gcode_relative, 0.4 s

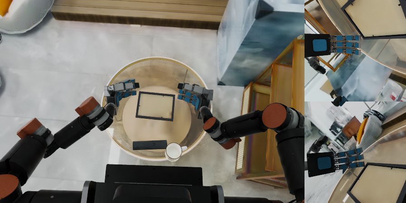R 552 -117 160, 21 98 7, -16 -4 99, 141, tips -101 -34 149, -163 -199 128, -134 -218 126, -106 -238 122. L 556 100 155, 15 -99 -2, 29 6 -96, 145, tips -104 36 147, -158 206 126, -127 221 126, -96 236 126. Camera 57 -5 1236, 37 2 -93, 3 -100 -1

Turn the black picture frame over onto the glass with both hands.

T1 G91 G1 X0.0 Y0.0 Z0.0 A0.0 B0.0 C0.0 S141.5
T2 G91 G1 X0.1 Y-0.1 Z-1.4 A0.0 B0.0 C0.0 S144.5
